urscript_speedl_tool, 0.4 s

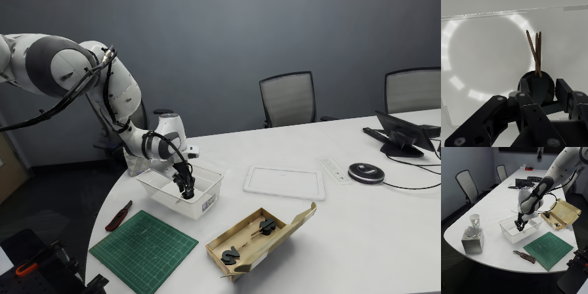R -208 595 773, 0 100 0, -77 0 64, 37. Camera 631, -4 46 89, 100 9 0

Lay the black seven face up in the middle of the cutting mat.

speedl(in_tool([0.000, 0.000, 0.000, 0.00, 0.00, -0.01]), a=5)
rq_move(255)
